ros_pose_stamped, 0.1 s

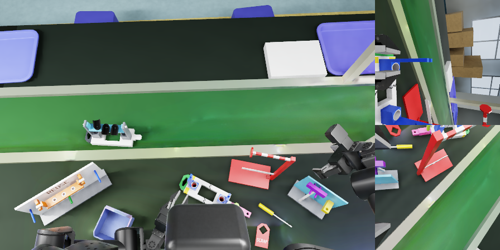R 355 -420 262, 24 32 -92, 73 -68 -4, 107. L 251 65 108, 85 -47 -23, -48 -88 0, 28. Camera 76 23 1252, 38 2 -92, 1 -100 -2
right_pose: {position: {x: 0.3550, y: -0.4202, z: 0.2619}, orientation: {x: -0.899, y: -0.387, z: -0.179, w: 0.102}}
right_gripper: {position: 0.1066}
left_pose: {position: {x: 0.2509, y: 0.0645, z: 0.1076}, orientation: {x: 0.761, y: -0.194, z: 0.600, w: 0.153}}
left_gripper: {position: 0.0278}

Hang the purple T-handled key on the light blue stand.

right_pose: {position: {x: 0.3574, y: -0.3991, z: 0.2553}, orientation: {x: -0.884, y: -0.430, z: -0.153, w: 0.105}}
left_pose: {position: {x: 0.2509, y: 0.0645, z: 0.1075}, orientation: {x: 0.762, y: -0.195, z: 0.599, w: 0.152}}
left_gripper: {position: 0.0279}
